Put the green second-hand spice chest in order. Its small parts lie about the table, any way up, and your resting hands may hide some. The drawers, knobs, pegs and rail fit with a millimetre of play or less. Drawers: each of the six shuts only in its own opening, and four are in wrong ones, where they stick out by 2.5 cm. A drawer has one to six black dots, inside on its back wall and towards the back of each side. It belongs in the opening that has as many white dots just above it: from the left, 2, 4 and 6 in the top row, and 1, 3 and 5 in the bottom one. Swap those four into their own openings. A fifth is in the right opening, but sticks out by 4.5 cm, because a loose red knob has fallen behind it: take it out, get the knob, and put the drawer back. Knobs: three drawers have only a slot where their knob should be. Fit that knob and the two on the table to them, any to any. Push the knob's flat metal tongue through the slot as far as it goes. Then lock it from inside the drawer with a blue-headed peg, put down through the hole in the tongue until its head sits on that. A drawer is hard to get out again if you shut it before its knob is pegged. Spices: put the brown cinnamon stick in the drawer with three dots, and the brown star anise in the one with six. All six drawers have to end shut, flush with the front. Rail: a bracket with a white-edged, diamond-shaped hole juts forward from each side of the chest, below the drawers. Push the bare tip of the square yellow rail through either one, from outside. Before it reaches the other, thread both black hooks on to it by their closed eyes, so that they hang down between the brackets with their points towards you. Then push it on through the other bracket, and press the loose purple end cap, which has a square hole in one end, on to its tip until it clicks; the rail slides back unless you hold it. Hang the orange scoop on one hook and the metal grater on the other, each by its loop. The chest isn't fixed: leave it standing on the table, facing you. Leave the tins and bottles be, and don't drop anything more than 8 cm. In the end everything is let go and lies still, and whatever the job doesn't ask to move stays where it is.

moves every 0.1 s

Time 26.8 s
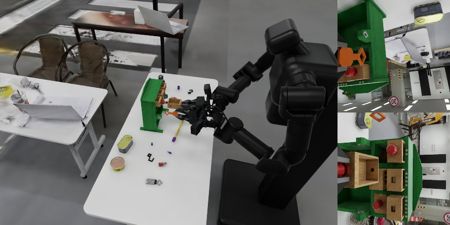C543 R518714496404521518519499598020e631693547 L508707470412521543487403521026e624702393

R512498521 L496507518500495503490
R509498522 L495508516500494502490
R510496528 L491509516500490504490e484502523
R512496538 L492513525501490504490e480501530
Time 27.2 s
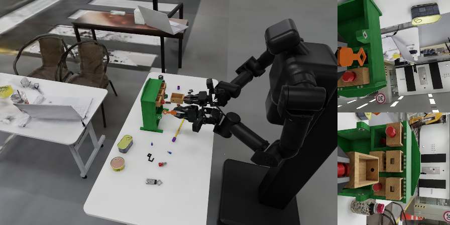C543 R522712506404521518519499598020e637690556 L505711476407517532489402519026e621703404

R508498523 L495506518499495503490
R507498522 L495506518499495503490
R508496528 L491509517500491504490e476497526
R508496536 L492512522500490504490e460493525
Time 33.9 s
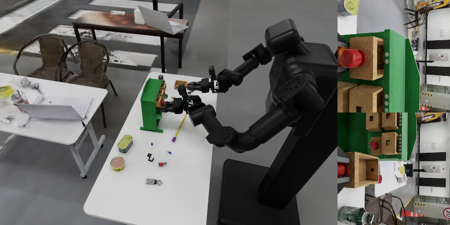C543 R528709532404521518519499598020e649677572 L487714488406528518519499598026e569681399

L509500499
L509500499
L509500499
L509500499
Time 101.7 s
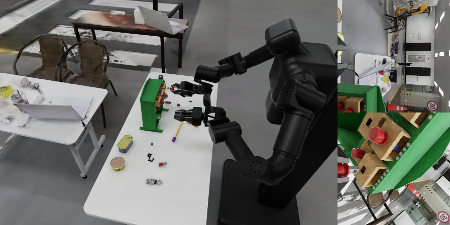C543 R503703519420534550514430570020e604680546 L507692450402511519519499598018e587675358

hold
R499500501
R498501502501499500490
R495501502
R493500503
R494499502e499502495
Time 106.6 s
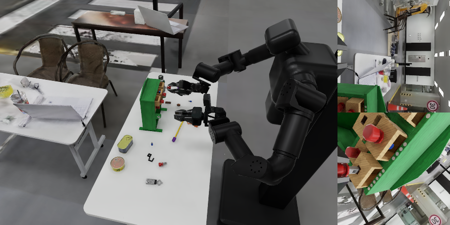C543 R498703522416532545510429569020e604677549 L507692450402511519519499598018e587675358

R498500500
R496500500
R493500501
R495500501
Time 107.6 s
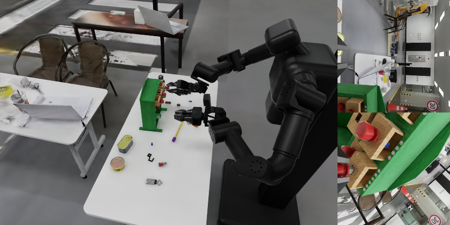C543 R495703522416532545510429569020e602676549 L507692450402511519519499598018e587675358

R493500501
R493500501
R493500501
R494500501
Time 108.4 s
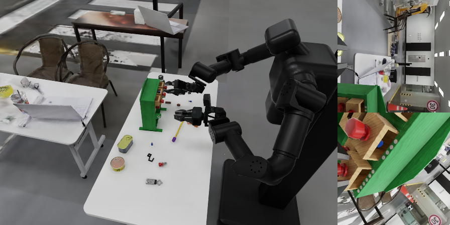C543 R492703522416532545510429569029e600675548 L507692450402511519519499598018e587675358

hold
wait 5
R513500498 L499507497500499496522
R526500496 L497514493500497492522
R533510502496500493500 L496517491499496491515
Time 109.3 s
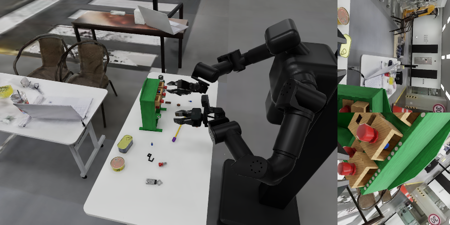C543 R498703521417534544508429570028e603676549 L506696448403518517516497599038e587674358

R533519510492500486500 L496517491499497492500
R520512512494500491500 L498511494500498495500
R517513514495500491500 L497511494500498495500
R521521515493500486500 L497515493500497493500
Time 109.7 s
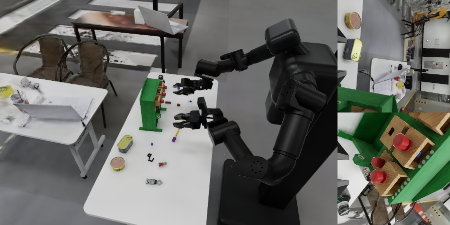C543 R506709524422548540498434575028e608678553 L505700446404525514514496599039e587674358

R516515515495501490500 L497512494499498494500
R515515515494500490500 L498512494499498494500
R520522515492499486500e506489519 L497515492500497493500
R514515517495501490500e504487518 L497511493500497495500
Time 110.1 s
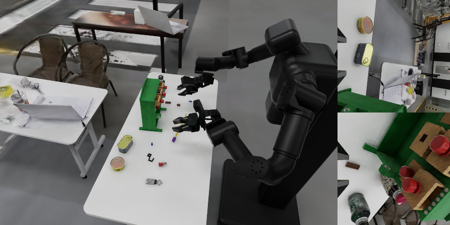C543 R515718530434567533485445582028e611676559 L504706443407535510509495599039e587674358

R512514519496501491500 L497511493500497495500
R517520518493500487500 L497515493500497493500
R515516517495500490500 L497512494499498494500
R513515518495501490500e501484516 L498512494499498494500
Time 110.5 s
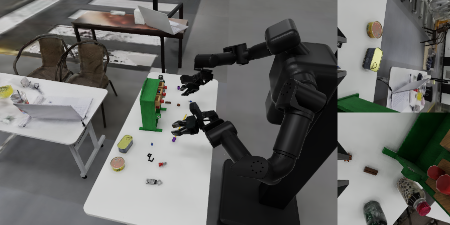C543 R520725535445579526477455587028e612672564 L503711441410543508506494600039e587674358

R517521517493500486500e500480517 L497514493500497493500
R512514521497500490500 L497511494500498495500
R512513519496500491500 L497510494500498495500
R517521517493500487500 L497514493500497493500
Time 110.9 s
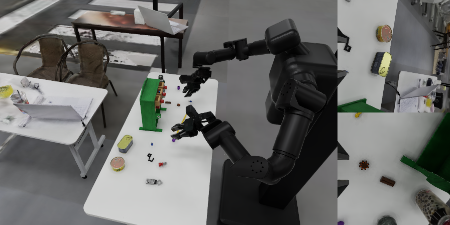C543 R526733541459589518470468590028e612666568 L502716438414550505502494600039e586674358

R514516518496501490500 L497511494500498495500
R513515517495500490500e496481510 L497511494500498494500
R517521518493499486500e493478509 L497514493500497492500
R512514522497500490500 L496510494499497495500e501504504
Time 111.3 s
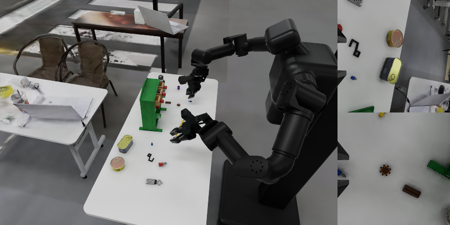C543 R532740546473596510465481592028e611661571 L502720436418557502498493600039e585674359

R511513519496500490500 L497510495499498495500e501505504
R516520517493500486500 L498515493500497493500
R512516517496501490500 L497512494500498494500
R504505507502480496500 L497512494500498494500
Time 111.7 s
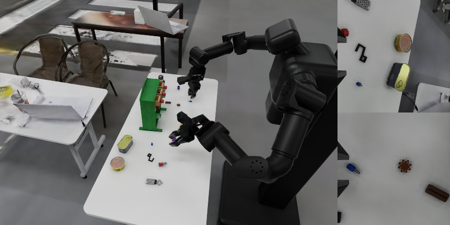C543 R538747553488599503464493593028e608658571 L501725434423563500495494600039e585675360

R500500501505459498500e494467511 L496515492500497492500
R501497500507449499500e495462512 L496517491500496491500
R502496505508449499500 L496517491500496492500
R504498506507451498500 L496517491500497492500
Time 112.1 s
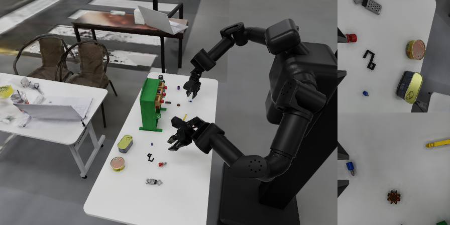C543 R537747552488599502411488543028e606645575 L499732430432573496489495599039e584675362

R503499504507451498500 L496518491500497491500
R502499505507452498500 L495517491500496491500
R502499504506452498500 L495517492500496491500
R500499506506453499500e500493501 L496517491500497491500
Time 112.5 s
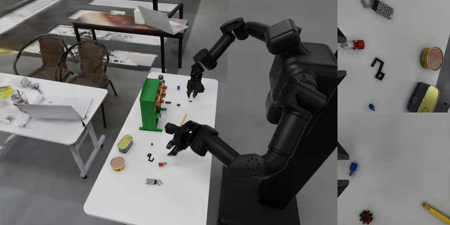C543 R537747553488599502405489472028e606638577 L498739427442581494484496599039e582676364

R500499505506453499500e496495498 L496516491500497491500
R501500503504473499500 L497509495500498495500
R499500502503477499500 L497508496500498496500
R498499499503470500500 L498511496500498494500
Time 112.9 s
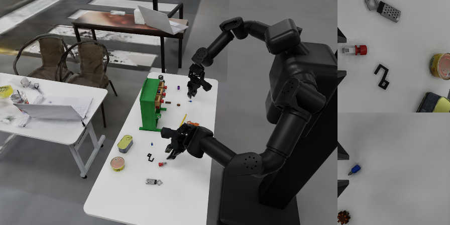C543 R538747553489599502429493430028e604636575 L497744424450586492481498598039e580676366

R498499501504471500500 L497511495500498494500
R498499501502484500500 L497505497500499497500
R498499500502487499500 L498505498500499498500
R499500500502484499500 L499506498500499497500
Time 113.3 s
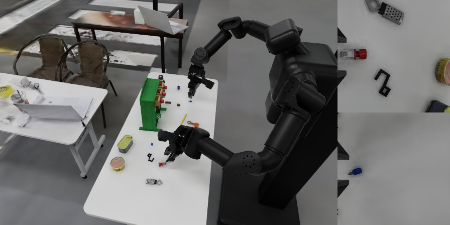C543 R538747554489599503451497413028e600634573 L496747422454588491479499598039e578676368

R498499498502482500500 L500507498500499496500
R498499499502482500500 L499507497500498496500
R499499499502481499500 L499507497500498496500
R499499500501487500500e497502497 L499505498
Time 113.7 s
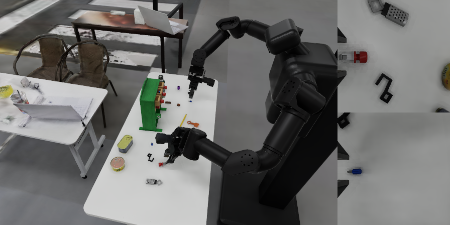C543 R537747554489599503473500404028e597633570 L496749421458590490476500597039e577676369

R499499499500496500500e501503500 L500502500
hold
hold
hold
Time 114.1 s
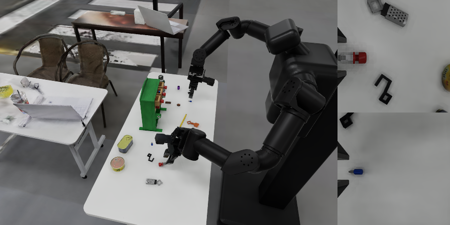C543 R537746554489599503476500403028e597633570 L496749421459591490476500597039e577676370

hold
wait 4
R502509499 L492506498
R505516498 L486511497
R507519497 L485511496
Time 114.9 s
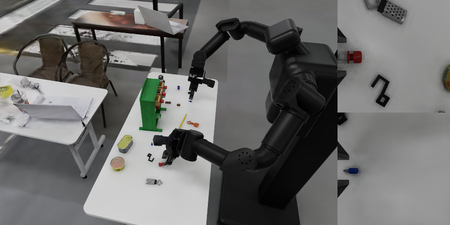C543 R538750553489599502476499403028e597635570 L493753421459591490476500597039e575676372

R506516497 L488508497
R504512498 L490506498
R503509499 L491505498
R503508499 L492504498
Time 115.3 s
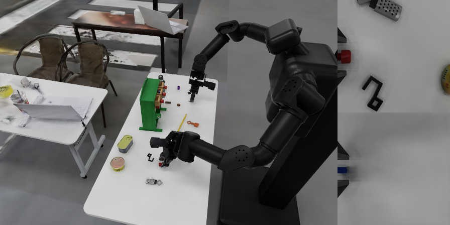C543 R539754552489599502476499403028e597638569 L490755420459591490476500597039e574676375

R503508499 L493504498
R502506499 L495502499
R502505500 L496502499
R501505500 L496503499
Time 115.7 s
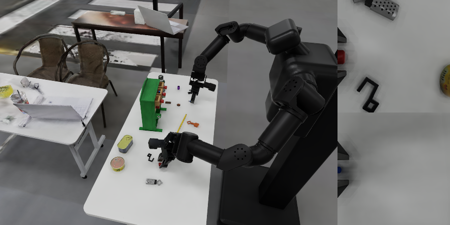C543 R540756552489599502476499403028e597639569 L488756419459591490476500597039e573676376

R501505500 L496502499
R501504499 L497501500
R501502500501500501472 L498500500500500500461
R500501500501500501472 L499500500500500500461
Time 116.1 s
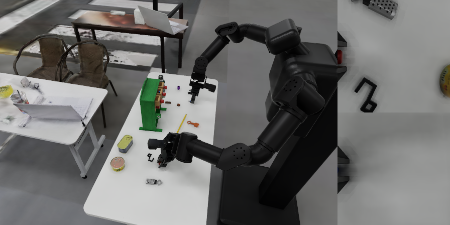C543 R540758552488599503476500403014e597640569 L487757419460591490476500597024e572676377

R501501500500499500483 L499500500500500500472
R501500500500499500492 L499500500500500501481
R501500500500500500492 L499500500500500501481
R500500500500500500492 L500500500500500500481
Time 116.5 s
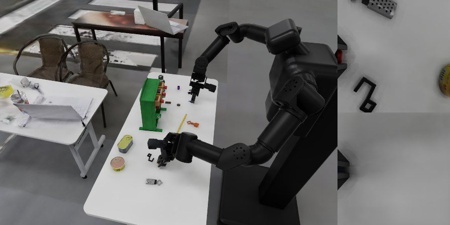C543 R541758552488599503476500403009e597639569 L487757419459591490476500597020e572676377

hold
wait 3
R500489500 L500489500
R500478500 L500478500
R498482500497522501492 L498482500494515499490
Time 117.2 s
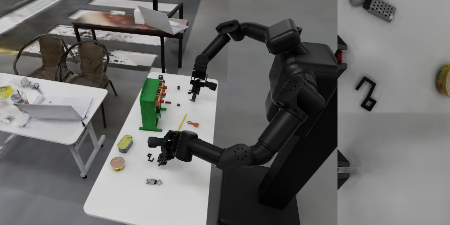C543 R541753552489599503470500404009e599638571 L487753419460591490480502598020e571674376

R497492500495543502492 L498493500487531497490
R502500501494551502492 L497497498483537497490
R505502498493551501492 L496496498483536497490
R504502497493551501492e524521511 L497496498483536497490
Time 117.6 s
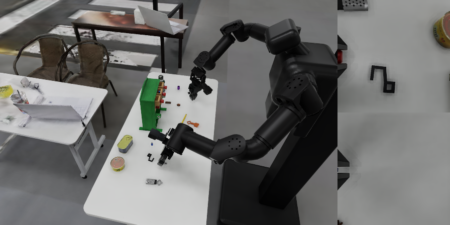C543 R540752553488599504420492441009e606641576 L487752419460591491525521595020e565667377

R504502497493550501492e520523507 L497496499483536497490
R505503495492551502492 L498497501483537496490
R503501495493551502492 L498497502483538496490
R502500494493550501492 L498497501482538497490
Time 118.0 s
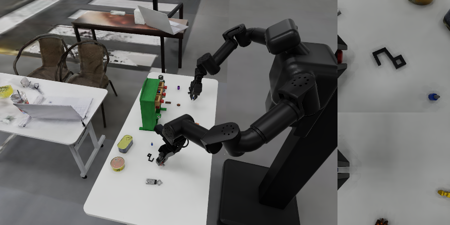C543 R541752554488599504403488522009e612650577 L487752419460591491574538556020e558658380

R501500493493550502492 L499497500482537497490e491482503
R500501493494540502492 L503497503489526497490e495487500
R501502494495529501492 L506497507496515498490
R500502497496526500492 L505496507498511498490
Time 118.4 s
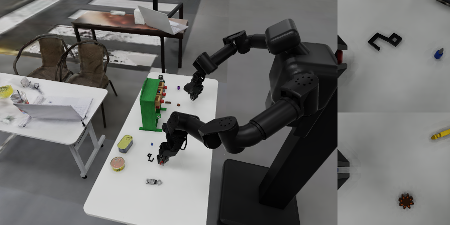C543 R541752553488599504429489569009e612659573 L488751420461592492589540523020e556653380

R500501497496526500492 L505496508498511498490
R499501496494537501492 L511493517501510496490
R500501496493548502492 L518491525505509495490
R503504494491553501492e510549462 L521492531507508495490
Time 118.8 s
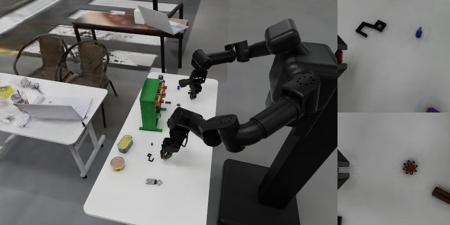C543 R539751553486599506470490595009e614671565 L494749428466594500593534512020e555650379

R506505494489557501492e512548457 L523497530506508494490
R507504497492544500492e511534469 L515499520504505496490
R502491494493530506492e521527482 L514499519504505496490
R497479492495517512492e529519496 L519500526505507495490
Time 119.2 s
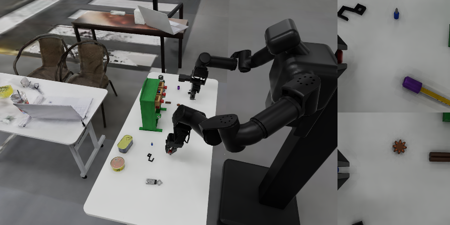C543 R538748550481598505512497599009e618682558 L501749437473596509596527507020e555649379

R497484494498505509492 L514500520504505496490
R491482494502500511492 L515500520504505496490
R484475491502500515492 L519500525506506495490
R489480491501499511492e514495514 L515500521504505496490e502506501
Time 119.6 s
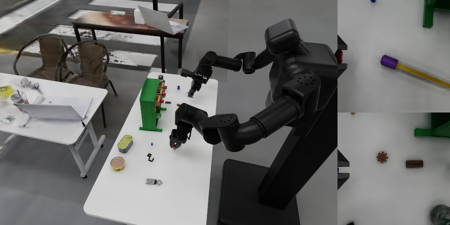C543 R533740547464593506514500599009e626685559 L507749446480596517598521501020e555649380

R489482492501499511492e513493515 L516502520504505496490e501507502
R484476493503499514492 L521502526506506495490
R488481492502499511492 L516502521504505496490
R489482490502500511492 L516502520504505495490
